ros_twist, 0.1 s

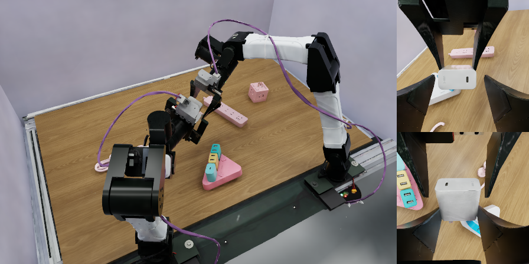R 317 35 183, -26 77 -59, 81 51 30, 52. L 295 58 196, 52 -85 2, -81 -50 -30, 78. Camera -342 371 837, 62 -33 -71, -46 -89 1

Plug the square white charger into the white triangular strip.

right_twist: {linear: {x: 0.003, y: 0.001, z: 0.003}, angular: {x: 0.00, y: 0.00, z: 0.00}}
right_gripper: {position: 0.040}
left_twist: {linear: {x: 0.000, y: 0.000, z: 0.000}, angular: {x: 0.00, y: 0.00, z: 0.00}}
left_gripper: {position: 0.079}
